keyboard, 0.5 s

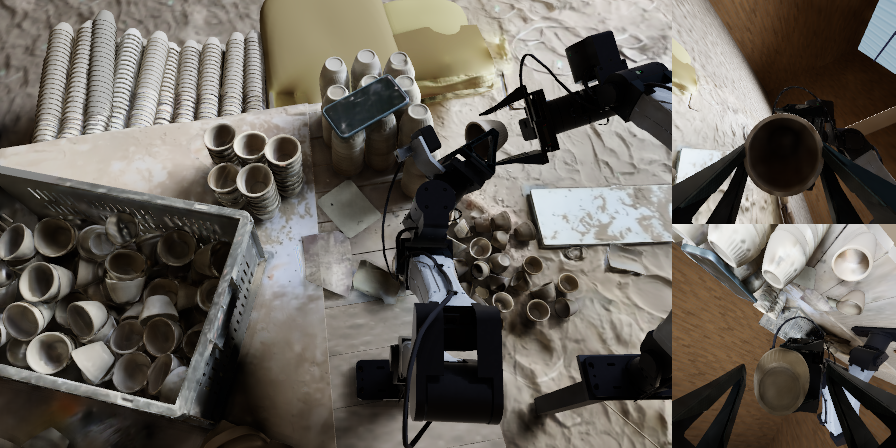R 261 676 504, -91 40 -10, 32 54 -78, 85. L 230 668 486, 59 -13 80, 24 -92 -32, 68. Camera 914, -2 89 45, 100 2 0

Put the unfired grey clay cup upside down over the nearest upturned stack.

R> a12 r1 s6 x1 L> d1 f1 s1 x3
